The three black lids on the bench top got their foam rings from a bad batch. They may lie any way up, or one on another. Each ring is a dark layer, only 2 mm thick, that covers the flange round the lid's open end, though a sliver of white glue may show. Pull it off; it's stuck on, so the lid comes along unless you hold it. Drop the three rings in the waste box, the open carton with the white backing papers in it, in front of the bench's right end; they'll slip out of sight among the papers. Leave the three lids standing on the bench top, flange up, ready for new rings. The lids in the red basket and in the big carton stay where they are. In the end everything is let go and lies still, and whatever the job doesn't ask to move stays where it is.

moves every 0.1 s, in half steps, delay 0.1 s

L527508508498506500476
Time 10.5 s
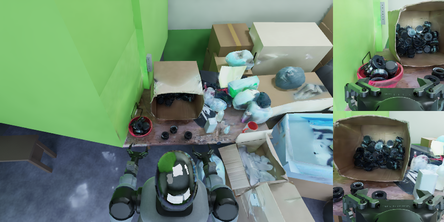C556 R559806388486527595599501514103e576784226 L454808389513527595599504485104e438785228

L555516514498514500476
L570518520498518500482e449516538
L570520520498516500495e443514542
L569520518498516500500
L571522518498516500500
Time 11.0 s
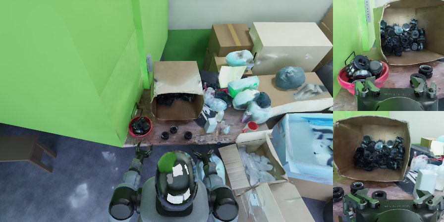C556 R559806388486527595599501514103e576784226 L470813393525529592596504472080e431789236

L569520518498516500500
L570520520496516501500e477522552
L568520521496516501500e475520554
L568518521498518500500
L569520518498518500500
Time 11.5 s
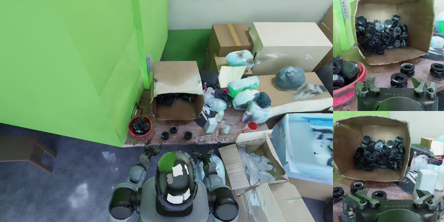C556 R559806388486527595599501514103e576784226 L487817398538531587591503459080e428794247

L567522519498516500500
L569522518498516500500
L569522518496516501500
L568520521496516501500
L568518521498516500500e497516563
